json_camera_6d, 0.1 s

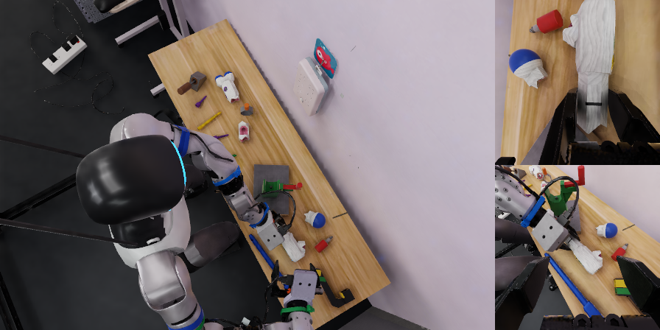R 115 248 881, 3 -63 77, 99 11 6, 80. L 93 185 1034, 57 43 70, -75 61 24, 32. Camera 1067, 0 -27 -96
{"right": {"position": [0.115, 0.248, 0.881], "rotation": [0.122, -0.766, -0.631, 0.992, 0.112, 0.055], "gripper": 0.080}, "left": {"position": [0.093, 0.185, 1.034], "rotation": [0.326, 0.666, -0.671, -0.753, 0.612, 0.242], "gripper": 0.032}}

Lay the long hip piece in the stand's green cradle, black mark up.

{"right": {"position": [0.095, 0.239, 0.879], "rotation": [0.054, -0.764, -0.643, 0.997, 0.071, 0.000], "gripper": 0.057}, "left": {"position": [0.082, 0.168, 0.992], "rotation": [0.348, 0.608, -0.714, -0.794, 0.596, 0.120], "gripper": 0.000}}
